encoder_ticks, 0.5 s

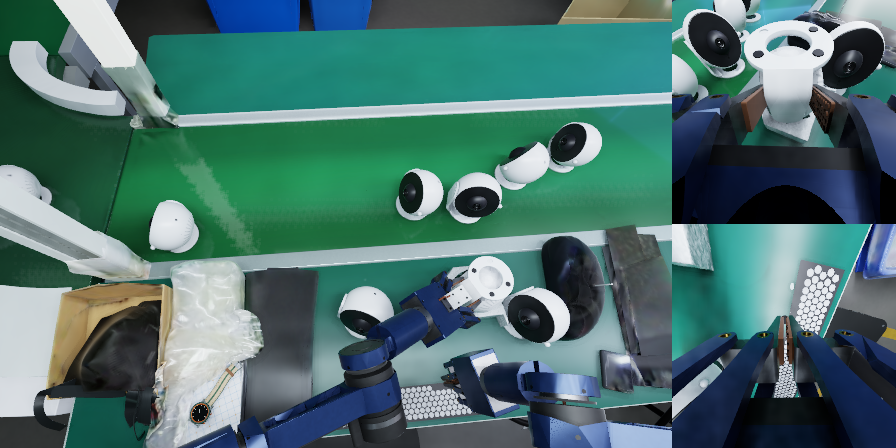R joints -13 49 -110 -100 -67 -22, 345 -224 77, -1 3 -100, -97 -26 0, 2. L joints 10 115 -31 -70 18 -22, 500 -268 119, 35 -70 -63, -89 -46 1, 44. Camera 367 1 780, 40 -2 -92, -3 -100 1
1900,2604,796,915,1288,1796,2,2164,3358,1690,1254,2250,1797,44

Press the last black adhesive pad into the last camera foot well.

1936,2559,789,964,1277,1754,0,2164,3358,1690,1254,2250,1797,38
